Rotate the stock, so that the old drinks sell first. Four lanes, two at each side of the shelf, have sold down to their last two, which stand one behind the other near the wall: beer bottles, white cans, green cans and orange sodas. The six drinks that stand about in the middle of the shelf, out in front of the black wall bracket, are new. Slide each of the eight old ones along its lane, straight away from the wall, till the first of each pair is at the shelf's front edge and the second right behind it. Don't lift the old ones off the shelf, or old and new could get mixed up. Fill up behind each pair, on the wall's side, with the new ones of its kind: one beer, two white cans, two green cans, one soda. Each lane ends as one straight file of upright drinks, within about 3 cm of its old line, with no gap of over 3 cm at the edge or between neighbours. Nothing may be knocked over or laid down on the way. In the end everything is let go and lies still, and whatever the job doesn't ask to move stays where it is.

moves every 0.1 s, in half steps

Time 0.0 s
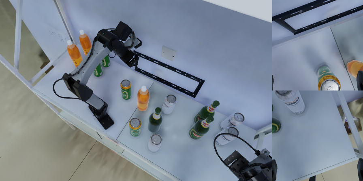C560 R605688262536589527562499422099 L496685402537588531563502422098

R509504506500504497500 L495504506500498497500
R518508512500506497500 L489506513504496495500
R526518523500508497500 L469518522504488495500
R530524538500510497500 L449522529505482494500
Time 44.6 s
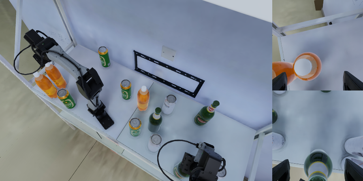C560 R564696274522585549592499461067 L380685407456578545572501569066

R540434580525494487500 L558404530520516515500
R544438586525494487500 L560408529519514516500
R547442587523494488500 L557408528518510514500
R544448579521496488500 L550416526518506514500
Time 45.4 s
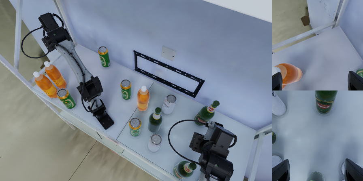C560 R575692293522583551592499461067 L399665418458568559583502556080

R546454575519496489500 L554442540515508507513
R546454575519496489500 L555448542513508505507
R549456576519496489506 L559460541512508503508
R548458574517496490506 L562468542510508500507
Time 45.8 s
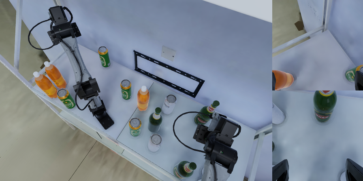C560 R581692302522583551592500462071 L410661425461566564587503549095

R547458572517496490500 L562478539506508498500
R547460572517496490500 L561488540501506494500
R547462569517496490500 L562500539497506492500
R548462571516496488500 L567510538493506490500
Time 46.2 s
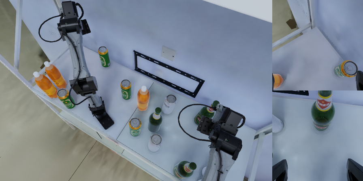C560 R586691311521583551592500462073 L422663432468570564591502542096

R548462571515496490500 L564520538490504490500
R548464571515496490500 L561526540489502488500
R546466568514496492500 L554530540491502487500
R542472559511496492500 L548538539491500487500
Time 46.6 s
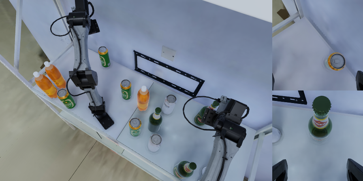C560 R592691320522583552593500462073 L432670439475578557593502538096

R536474550510496493500 L544546540493500487500
R531476544508496494500 L542550541495502486500
R524476534508496494500 L533540536497502490500
R523476533508498494500 L534544540501502487500
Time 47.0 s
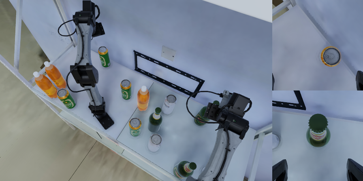C560 R596691325521583552593500462073 L437680442479584550593501537096

R524476530510498493500 L540548543501504487500
R526474533510498493500 L546560543498504484500
R521476526510498493500 L536536540502504486500
R519476523510498493500 L531542537502502486500
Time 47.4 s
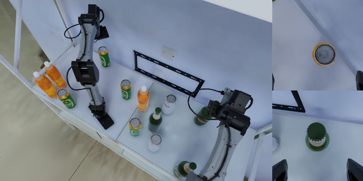C560 R598690328521583552593500462073 L442689445483588545593500535096

R517476520510498493500 L530552532499502488500
R518474522511498492500 L534568530496502488500
R518476522511498492500 L530544528500502490500
R512478513508498494500 L525538529501502492500
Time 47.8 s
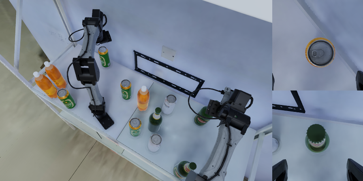C560 R598691328521583552593500462073 L445700446486591539594499535096

R508478511508498494500 L521532526501502492500
R506478508507498495500 L522538521500502493500
R507480510509498496500 L520530520500502493500
R508478511509498496500 L517524517501500494500
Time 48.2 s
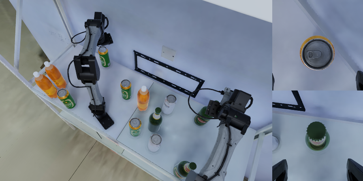C560 R598691328521584551593500462073 L446706447488593535594499535096

R509476513511498495500 L516518518503500493500
R509476513510498493500 L515520514501500494500
R509476513510498493500 L515522514
R509476513510498493500 L515516514
